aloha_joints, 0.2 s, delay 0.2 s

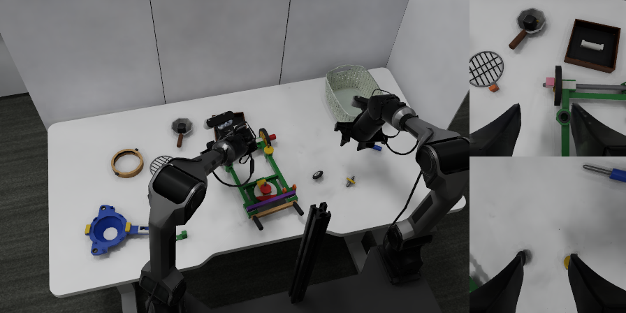R joints 3 87 -55 6 48 23, 313 -272 132, 24 10 -97, -39 -90 -19, 42. L joints -42 103 -71 43 51 -81, 362 98 146, 56 16 -81, 22 -97 -4, 46. Camera -433 230 1231, 57 -12 -81, -21 -98 0
[-0.734, 1.798, -1.238, 0.750, 0.891, -1.419, 0.46, 0.061, 1.516, -0.960, 0.109, 0.835, 0.406, 0.42]

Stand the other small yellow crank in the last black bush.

[-0.593, 1.675, -1.154, 0.636, 0.851, -1.206, 0.47, -0.029, 1.577, -0.916, 0.227, 0.888, 0.345, 0.43]
